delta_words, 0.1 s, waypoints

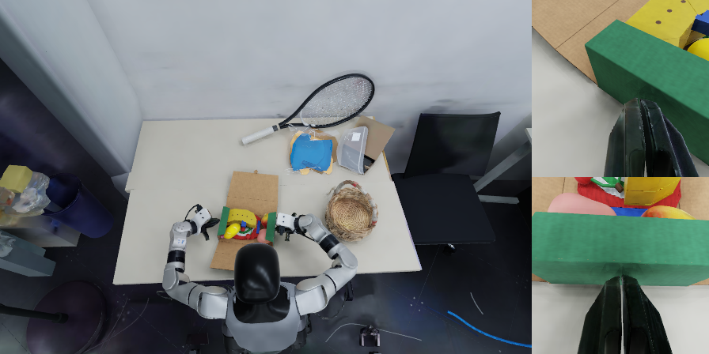R 35 1130 413, -72 68 10, 13 -1 99, 0. L -206 1121 450, 72 52 46, 53 3 -85, 0. Camera 1174, -1 86 50, 100 1 0

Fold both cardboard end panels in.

R left 11 near 48 ccw 5 tipleft 1 L right 25 down 4 away 25 cw 2 tipright 2
